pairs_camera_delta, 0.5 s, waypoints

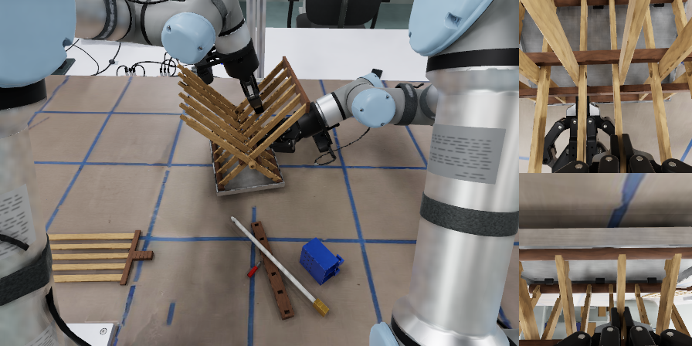R -1 -70 831, -88 43 20, 20 71 -67, 7. L -3 -160 795, 28 61 74, -19 -72 67, 7. Camera 630, 1 -70 -72

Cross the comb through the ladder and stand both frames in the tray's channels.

R: position x=+0 y=+0 z=-1 rotation rx=+0.1 ry=-0.1 rz=+0.1 grip=-7 | L: position x=+0 y=+3 z=+1 rotation rx=-0.3 ry=+0.1 rz=-0.7 grip=-6
